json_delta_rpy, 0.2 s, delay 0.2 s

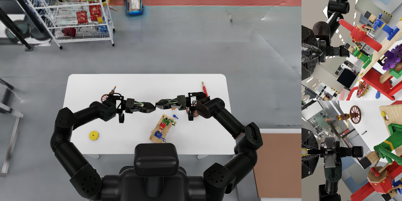R 445 -23 245, -5 99 -14, -82 4 58, 8. L 431 2 224, -8 -99 -7, 82 -3 -57, 14. Camera 29 1 1346, 37 1 -93, 1 -100 -1

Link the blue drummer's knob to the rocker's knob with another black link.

{"right": {"position": {"x": -0.4, "y": 1.1, "z": -0.2}, "grip": 0.00}, "left": {"position": {"x": -1.3, "y": -0.7, "z": 0.0}, "grip": 0.31}}
